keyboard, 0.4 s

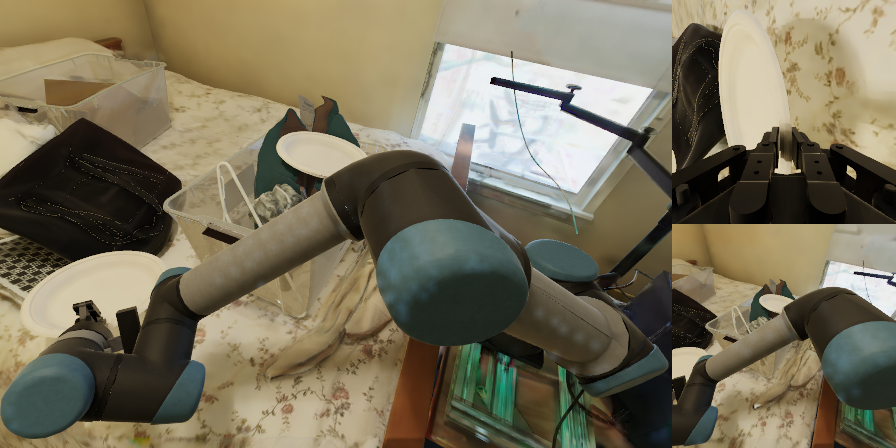R -393 565 328, -41 63 65, 23 77 -60, 10. Camera 715, 5 65 76, 100 -8 0

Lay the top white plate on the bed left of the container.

> a1 f20 w2 l1 x10
